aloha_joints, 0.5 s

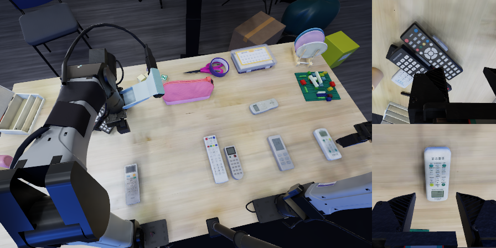R joints -62 100 78 -70 -2 117, 152 -514 93, 2 5 -100, -1 100 5, 67. L joints -4 104 88 -63 -5 80, 385 242 120, 19 9 -98, -97 -11 -20, 70. Camera 71 74 661, 40 -8 -91, -19 -98 0
[-0.064, 1.817, 1.528, -1.096, -0.093, 1.402, 0.72, -1.084, 1.753, 1.361, -1.215, -0.037, 2.048, 0.70]

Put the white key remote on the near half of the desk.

[0.204, 2.198, 2.055, -1.235, -0.010, 0.940, 0.75, -1.081, 1.748, 1.428, -1.320, -0.034, 2.052, 0.77]
